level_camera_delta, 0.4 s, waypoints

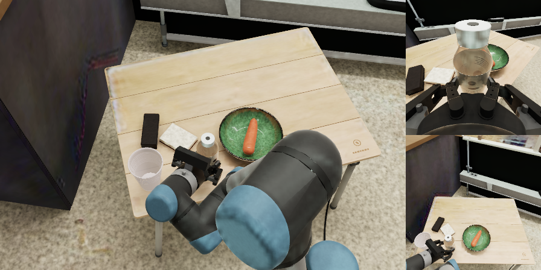R 8 1054 589, 36 58 73, 90 0 -45, 59. Camera 1171, 0 84 54, 100 0 0

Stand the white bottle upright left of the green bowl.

R500513499500500499461
